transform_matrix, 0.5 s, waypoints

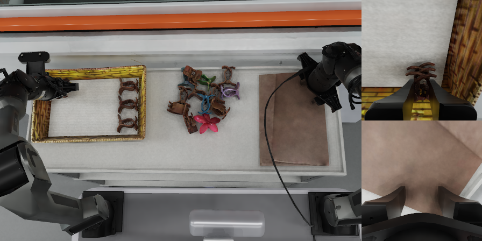R 310 -270 -60, 4 2 -100, 90 44 4, 51. L 341 419 -36, 34 1 -94, 0 100 1, 19. Camera 3 0 846, 25 8 -96, -2 -100 -9
right matrix: -0.440 0.897 0.038 0.310 0.898 0.439 0.018 -0.270 0.000 0.042 -0.999 -0.060; gripper: 0.051
left matrix: -0.941 0.000 0.337 0.341 0.003 1.000 0.009 0.419 -0.337 0.010 -0.941 -0.036; gripper: 0.019

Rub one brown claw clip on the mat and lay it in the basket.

right matrix: -0.463 0.886 0.007 0.300 0.886 0.463 0.007 -0.272 0.003 0.010 -1.000 -0.060; gripper: 0.050
left matrix: -0.940 0.019 0.340 0.343 0.024 1.000 0.011 0.417 -0.340 0.019 -0.940 -0.042; gripper: 0.000
